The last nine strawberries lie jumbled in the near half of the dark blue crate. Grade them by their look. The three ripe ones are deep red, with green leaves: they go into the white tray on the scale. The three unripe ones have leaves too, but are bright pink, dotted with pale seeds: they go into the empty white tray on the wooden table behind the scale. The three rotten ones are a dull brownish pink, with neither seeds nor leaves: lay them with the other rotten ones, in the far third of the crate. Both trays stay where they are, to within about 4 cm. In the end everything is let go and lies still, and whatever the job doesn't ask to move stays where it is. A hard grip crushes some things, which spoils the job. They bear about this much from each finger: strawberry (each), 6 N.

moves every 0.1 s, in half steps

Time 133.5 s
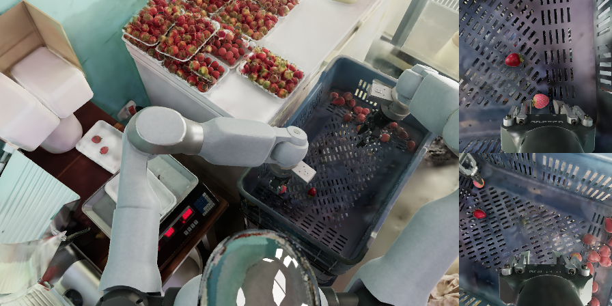C564 R593763389480598504529502596043e602634317 L534784359506600502433506426043e450668345

L500512504
L500510502500500500495
L500512502500500500495
L500514502500500500495
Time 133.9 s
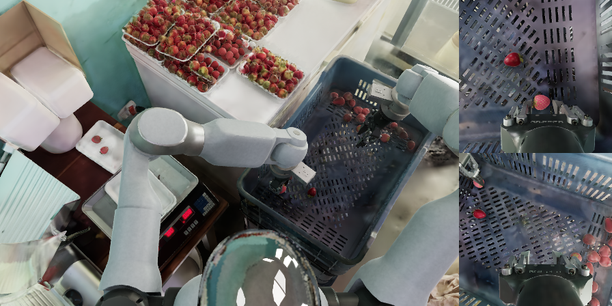C564 R593763389480598504529502596043e602634317 L535786359507600501433505426040e451669345

L500512502500500502495
L500512502500500502495
L498508502
L496506502
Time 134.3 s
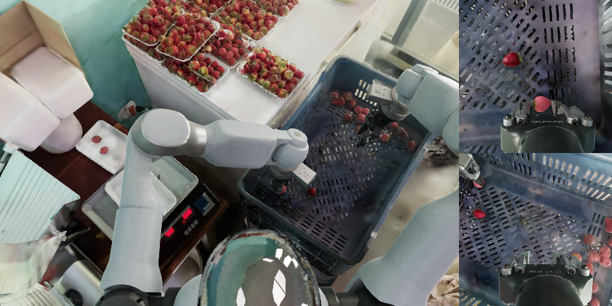C564 R593763389480598504529502596043e602634317 L535788359506600501433505426035e452670345

hold
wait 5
L500500502502500500505
L500498502502500500505
L498498498500500500496
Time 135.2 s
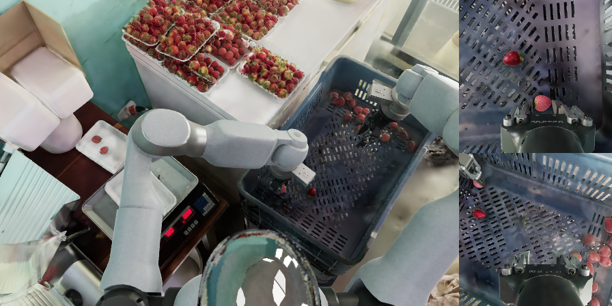C564 R593763389480598504529502596043e602634317 L535788359506600502433505426037e452670345

L500500498500500500494
L500500500500500500495
hold
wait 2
L500498500500500500505
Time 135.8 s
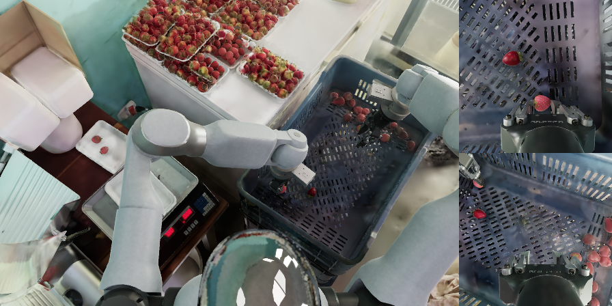C564 R593763389480598504529502596043e602634317 L535788359506600502433505426033e452670345

L500498500500500500505
L500500500500500500496
L500500498500500500494
L500500498500500500495
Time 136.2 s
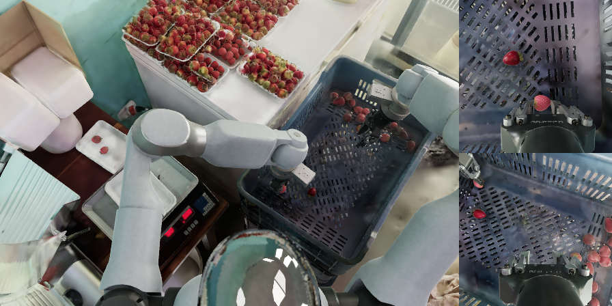C564 R593763389480598504529502596043e602634317 L535788359506600502433505426032e452670345

hold
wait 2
L500482500
L500464500
L500440502
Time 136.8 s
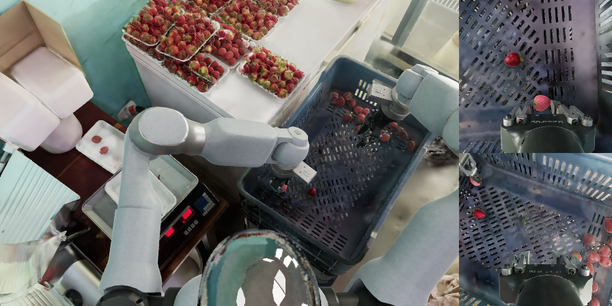C564 R593763389480598504529502596043e602634317 L534783359506600502433505426032e451667345

L498428502
L500416502
L498412502
L500446502
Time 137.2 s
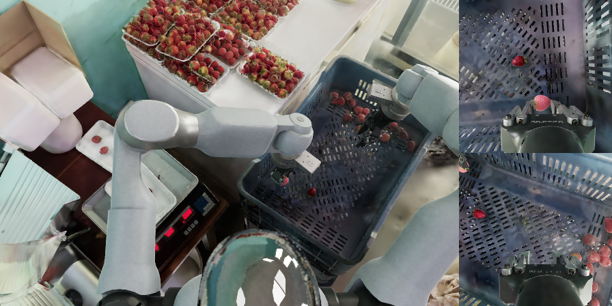C564 R593763389480598504529502596043e602634317 L534767359506600502433505426032e448658343

L500484502
L498502498
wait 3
L492462499500498500500
L488422501502496500500
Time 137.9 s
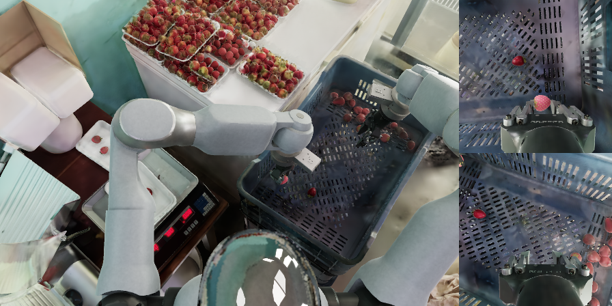C564 R593763389480598504529502596043e602634317 L533765358505600501433504426031e447656342

L481390514504494498500
L469386515504492498500
L452406524504492498500
L446426525504494500500
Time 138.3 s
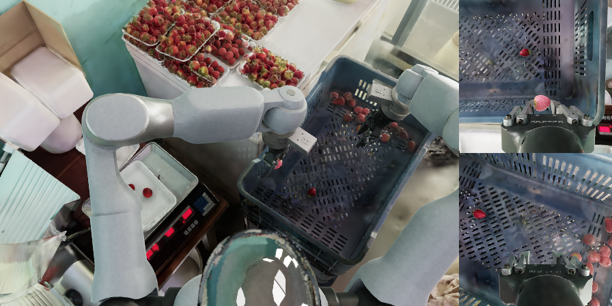C564 R593763389480598504529502596043e602634317 L525742362506600504438507422031e438642337

L438458525504494500500e455456470
L437478527504494500500e456462472
L431498528504494502500
L433504526504492500500
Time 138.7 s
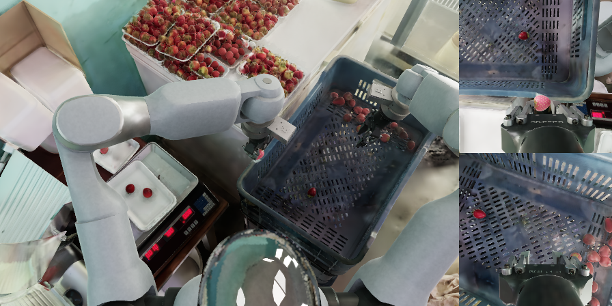C564 R593763389480598504529502596043e602634317 L512738368505600507442508419031e428637332

L433512526504492500500
L436516524504494500500e462488481
L436520524504496500500e466486479
L434518524504494500500
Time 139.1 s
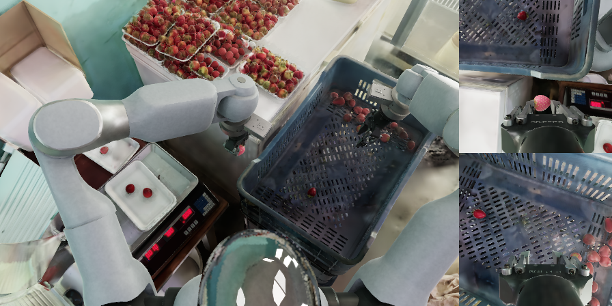C564 R593763389480598504529502596043e602634317 L499742373505599509446510417031e420636328

L436522524502494500500
L438520525502494500500
L438522525504494500500
L436524524504494500500e471498483
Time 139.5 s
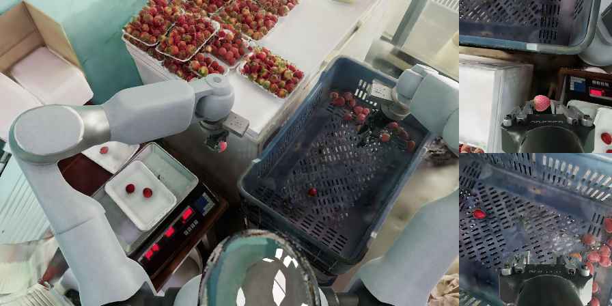C564 R593763389480598504529502596043e602634317 L486746378504599512449512415031e411638326

L436524522502494500500e473496484
L436518524504494500500
L435520526504494500500
L436520524502494500500
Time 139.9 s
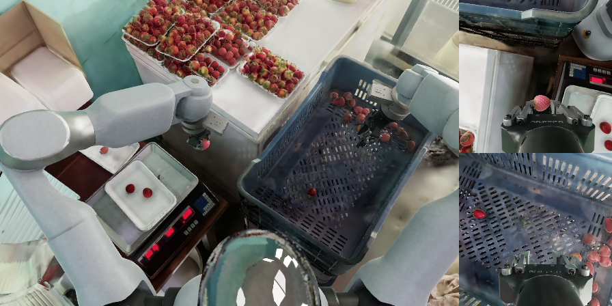C564 R593763389480598504529502596043e602634317 L474750382503599513453513413031e406638323

L435520526502494500500
L435522528504492500500
L435522528504492500500
L435522526504494500500
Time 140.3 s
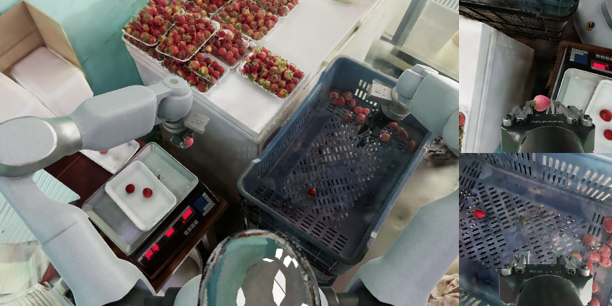C564 R593763389480598504529502596043e602634317 L461755387502599515456514411031e400641320

L435520528504494500500
L435522528502492500500
L435522530502492500500
L433522530504492500500
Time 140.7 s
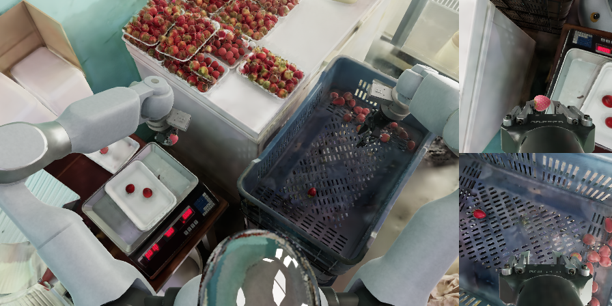C564 R593763389479598504529502596043e602634317 L447760392501599517461516409031e394645318

L433520528504492500500
L433522528504494500500
L433522530504494500500
L431522528504492500500
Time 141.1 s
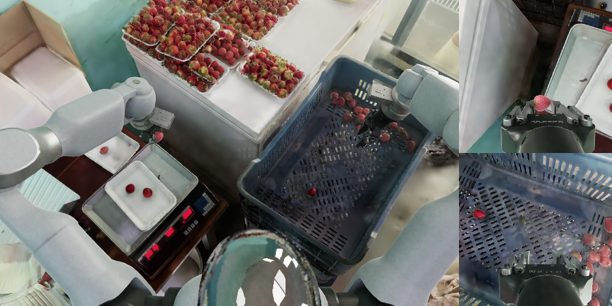C564 R593763389479598504529502596043e602634317 L434765397500598519465518408031e390648316

L431520528504492500500
L431520528502492500500
L431520530502492500500e480528494
L431520532504492500500e480530494
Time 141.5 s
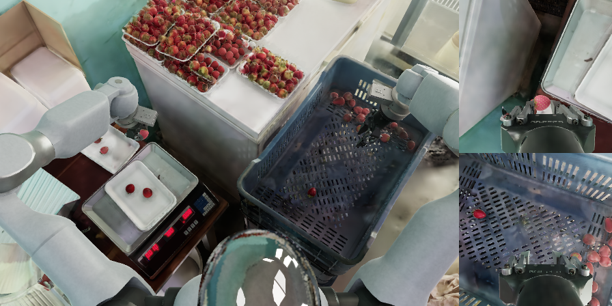C564 R593763389479598504529502596043e602634317 L420769402499598521469519407031e387652315

L433520528504492500500
L433518530504494500500
L431520530504494500500
L427522530504492502500
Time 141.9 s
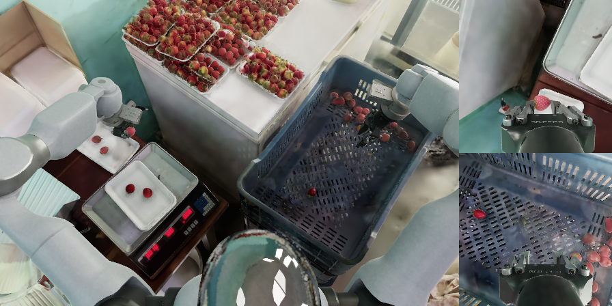C564 R593763389479598504529502596043e602634317 L408774407498597523473521406031e385657315

L431526528504492502500
L433530526504492500500
L436538522504492500500
L440544523504492500500
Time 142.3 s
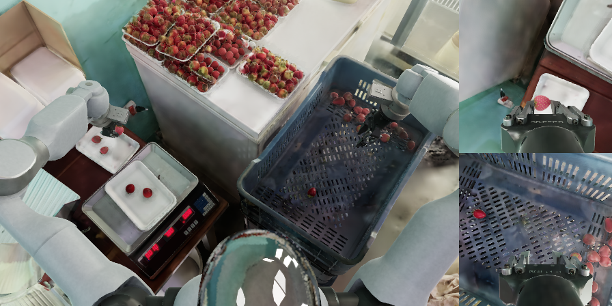C564 R593763389479598504529502596043e602634317 L396781412497597525478523405031e385662317

L450554520
L458558518
L469560515
L473562514
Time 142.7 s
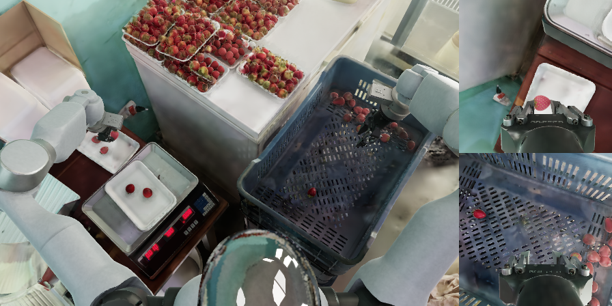C564 R593763389479598504529502596043e602634317 L388793414496597525479524405031e387670320

L477566512
L479566512
L479560512
L479556512
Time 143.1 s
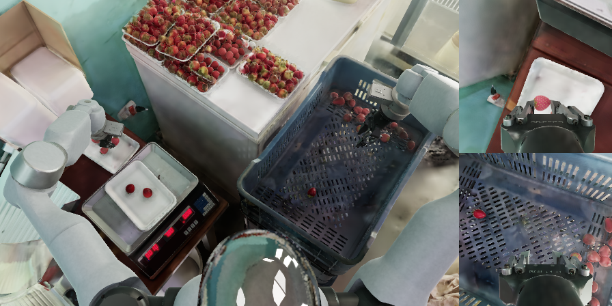C564 R593763389479598504529502596043e602634317 L385807415496597525479523405031e390678324

L485542509
L493532505
L499512508502500500513
L501502506500502500513
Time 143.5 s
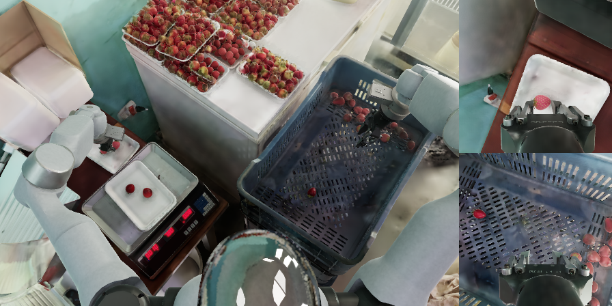C564 R593763389479598504529502596043e602634317 L384813415496597525479523405038e392683326

L499496506500500500510
L500498504
hold
hold
hold
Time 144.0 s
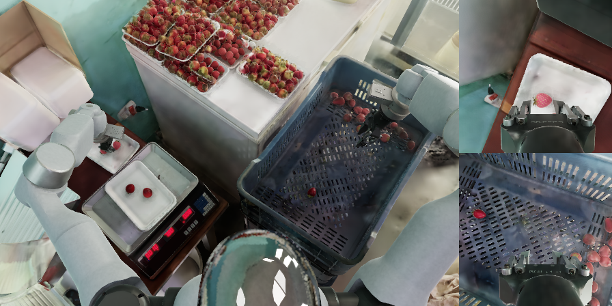C564 R593763389479598504529502596043e602634317 L384812416496597525479523405044e392682326

L502470498
L503444494
L512416495
L525408488
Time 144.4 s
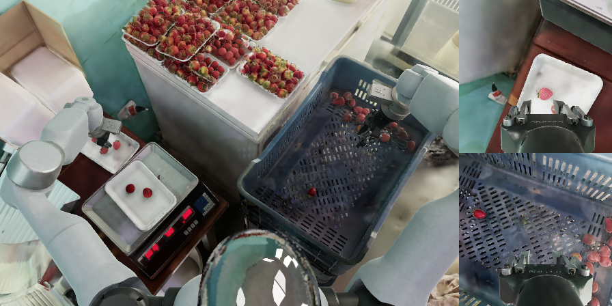C564 R593763389479598504529502596043e602634317 L384803415495597525479523405044e389676324

L535398489
L539394489
L535400489
L533408491
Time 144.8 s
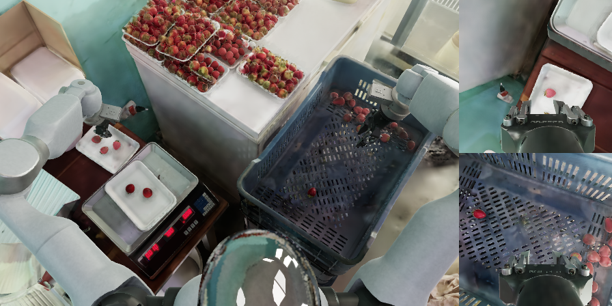C564 R593763389479598504529502596043e602634317 L391779414496597525479524405044e385663317

L519450492
L509486495
L499504494
L496502496
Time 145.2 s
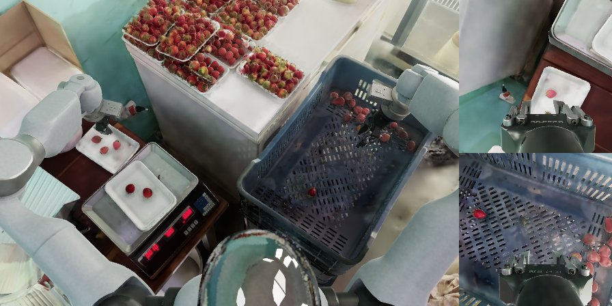C564 R593763389479598504529502596043e602634317 L393775413496597525479524405044e384660315

L498500498
L498500498
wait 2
L523492488500498496494
L550482478499496494494
L569478474497494490500
L572476478497494490500
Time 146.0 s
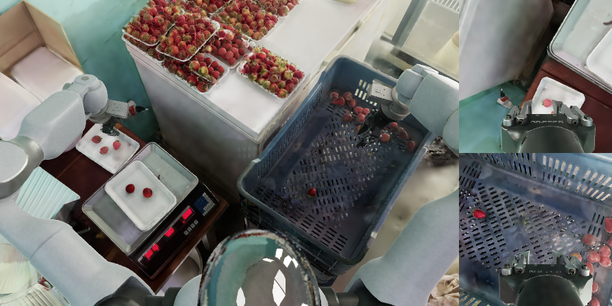C564 R593763389479598504529502596043e602634317 L401772409499597523484523404039e383658313

L566478476497494490500
L568478476497496490500
L568478476497494490500
L568476476497494490500
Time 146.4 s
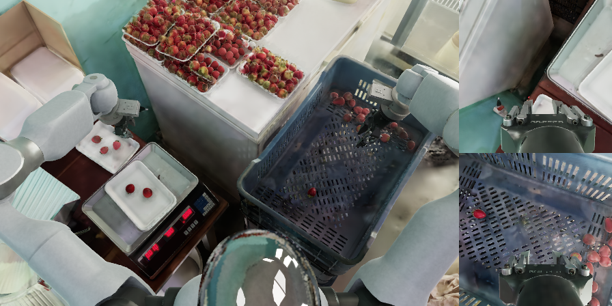C564 R593763389479598504529502596043e602634317 L414768404505598521491521403039e383656312

L567476474497494492500
L567478474497494492500
L569478474497496490500e493504493
L568476476497496490500e493506493
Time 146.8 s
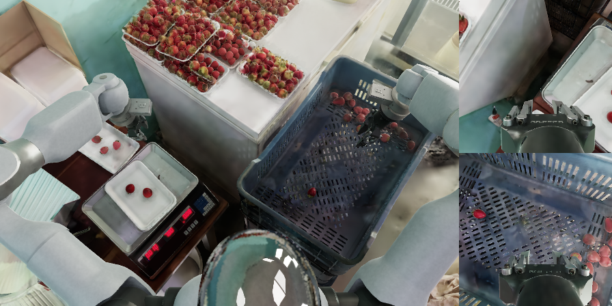C564 R593763389479598504529502596043e602634317 L426763399510598519496520402039e382655310

L566478476497494490500
L569480472497494490500
L567478474497494490500
L566476476497494490500
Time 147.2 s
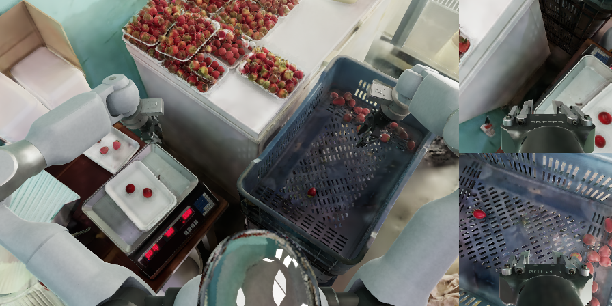C564 R593763389479598504529502596043e602634317 L439759394516597517503517401039e382655310

L566476478499494492500
L566476476499496492500
L568476476497496490500e514478505
L566476476497494490500e516474505
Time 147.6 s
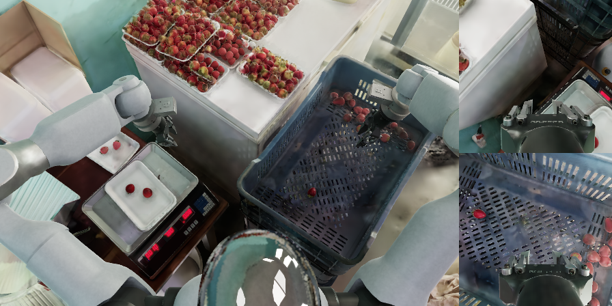C564 R593763389479598504529502596043e602634317 L452754389522596516509514401039e383653310

L560476477499494494500
L563480473497496492500
L567476474497496490500
L564478476497494492500e519470508
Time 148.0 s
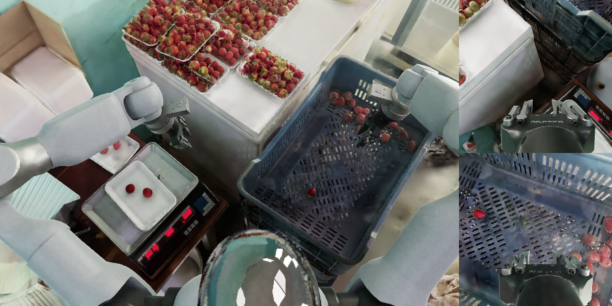C564 R593763389479598504529502596043e602634317 L464750384527595515515511402039e384651311

L567480474497494492500e525462508
L560478475499496494500
L559482473497494492500
L565478474497494492500
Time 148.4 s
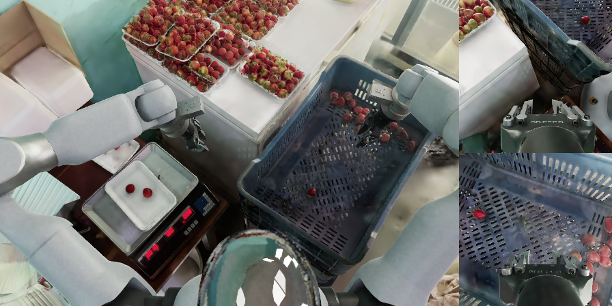C564 R593763389479598504529502596043e602634317 L477746379533593514521508402039e388646313

L565480474497494492500e530462507
L562478475499496492500
L558480475499496492500
L563478471497494492500e530468505
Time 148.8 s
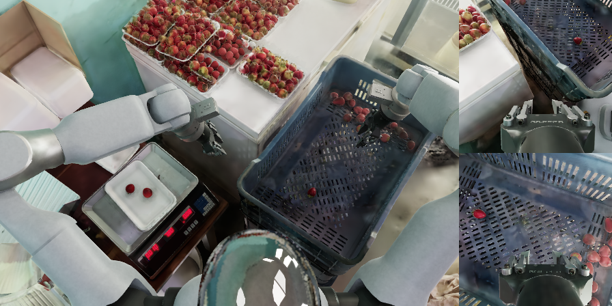C564 R593763389479598504529502596043e602634317 L490741374538591514526504403039e393641314

L563478473497494492500e534462505
L560478475499496494500
L558482475497494492500
L565480472497494492500
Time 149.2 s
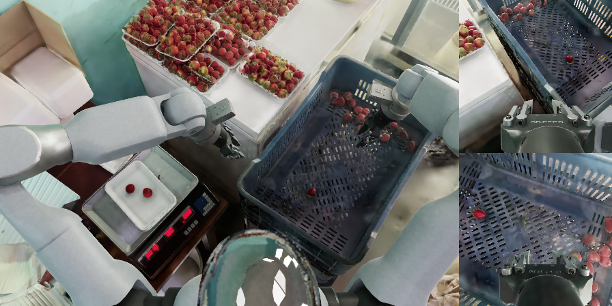C564 R593763389479598504529502596043e602634317 L502737369543589514531500405038e398636315

L563490471497494492500e544462506
L567494470497494490500e552454505
L558504475499494492500
L561512473497494492500
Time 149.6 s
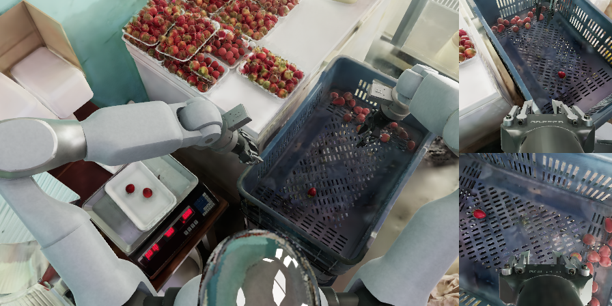C564 R593763389479598504529502596043e602634317 L515736364549586515536496407038e407630317

L563520469494490495500e563474518
L561526471492484501500e585462518
L550536476493484505500
L548540480493484505500
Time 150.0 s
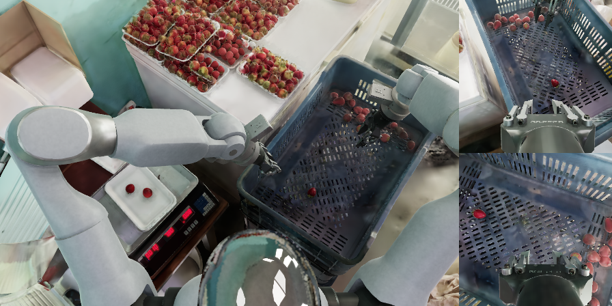C564 R593763389479598504529502596043e602634317 L527742359547587516546491412038e420627322

L548548478494486503500e570504530
L548548482496486504500
L541554486493484505500
L543554486494486503500
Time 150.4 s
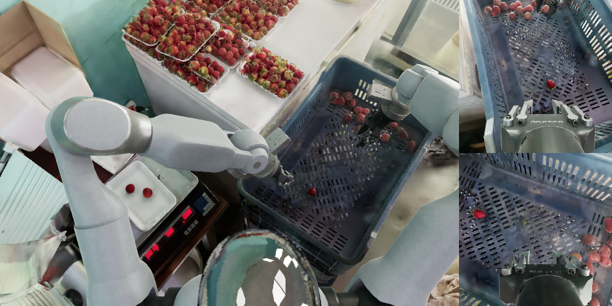C564 R593763389479598504529502596043e602634317 L536752355543589517556488418038e434629328

L543552486494486501500e532562547
L542552484494486503500e521578552
L529530489496492502500
L527524490498492500500
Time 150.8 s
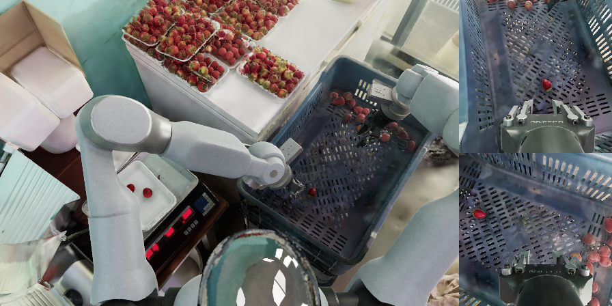C564 R593763389479598504529502596043e602634317 L542761353539590517563487423038e439640336

L527530494496490500500e509560529
L527536486494492501500e505576535
L518518496496494500500
L518510498498496500500
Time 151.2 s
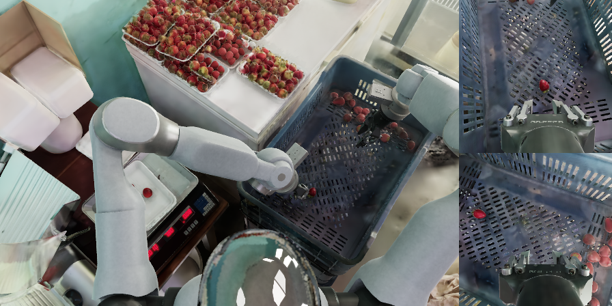C564 R593763389479598504529502596043e602634317 L546766351538591517567486427038e440650340

L516514497500494500500e496554518
L514518495498494500500e490570521
L513514491
L512508499498498500500
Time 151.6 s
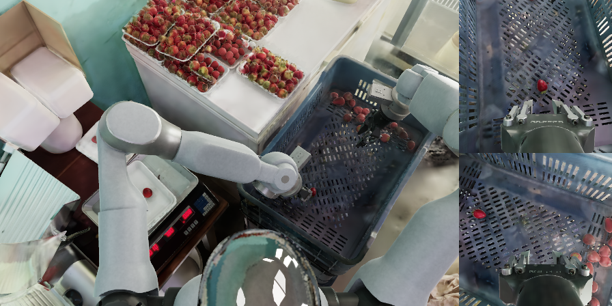C564 R593763389479598504529502596043e602634317 L548769350537591517569485429038e440658343

L510508499500496502500e497542510
L510508499e493554511
L510508495
L510506499498498498500
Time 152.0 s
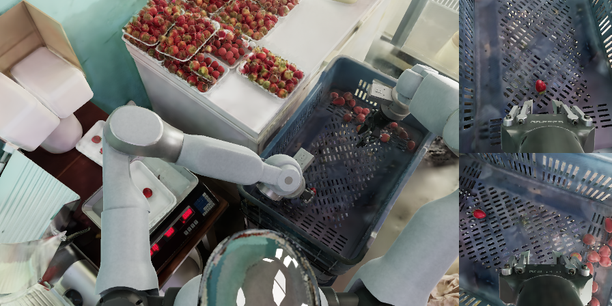C564 R593763389479598504529502596043e602634317 L550771349536592517570486430038e440665344

L506504501
L504502500e498518502
Le498516502
hold
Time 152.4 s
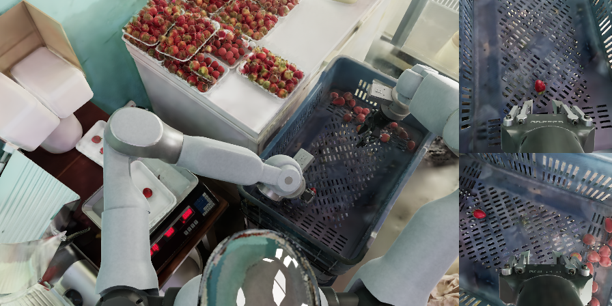C564 R593763389479598504529502596043e602634317 L550771349536592517570485431038e440668345

hold
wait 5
L515514515504506502500
L529526531506512505500
L522522524504508502500
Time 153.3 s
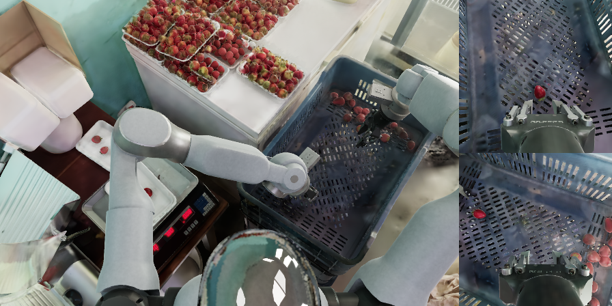C564 R593763389479598504529502596043e602634317 L554774353536592517567488427038e444669345

L514524521
L515530513500502500500
L511526507
L507522507
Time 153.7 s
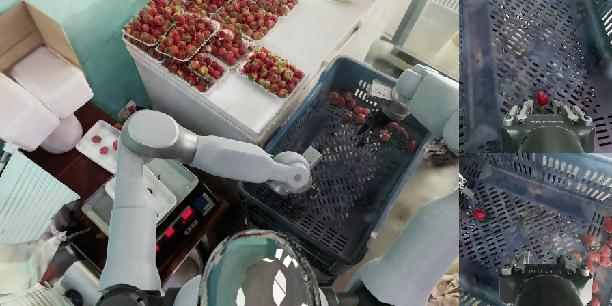C564 R593763389479598504529502596043e602634317 L556778355536592518566488426038e447672345

L510522505
L508522503
L508516503
L504512502
